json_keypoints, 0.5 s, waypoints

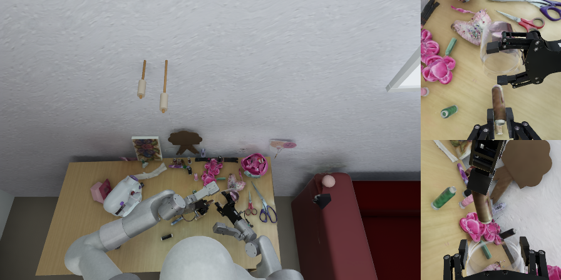R 379 -74 119, 84 51 -19, 45 -43 78, 66. L 351 -2 167, 26 -46 -85, -88 -48 -1, 15. Camera 43 -19 1314, 48 -1 -88, -5 -100 -1
{"right": {"points": [278.7, -135.8, 142.2, 359.9, -55.6, 85.4, 398.4, -93.0, 152.7]}, "left": {"points": [319.3, 52.8, 268.4, 335.3, -10.8, 166.4, 366.2, 6.2, 166.7]}}

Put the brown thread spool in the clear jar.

{"right": {"points": [278.8, -135.8, 142.5, 364.7, -60.2, 94.1, 393.6, -88.2, 144.5]}, "left": {"points": [319.0, 37.7, 267.5, 338.8, -22.0, 164.8, 356.6, -12.9, 164.9]}}
